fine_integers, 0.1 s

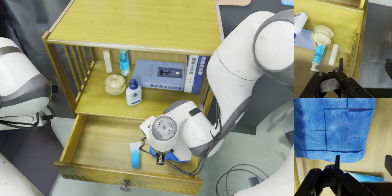R 326 -39 127, 33 1 -95, -95 -1 -33, 75. L 343 364 399, 67 -6 -74, -11 98 -18, 70. Camera -127 -38 960, 65 8 -75, 13 -99 0
32635,-3859,12686,-20559,20225,-3352,7453,34333,36372,39899,-2184,23956,-1690,7002

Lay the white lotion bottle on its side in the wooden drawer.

32541,-4386,16824,-20666,20058,-3570,7439,33655,40587,42984,-2123,23056,-599,6969
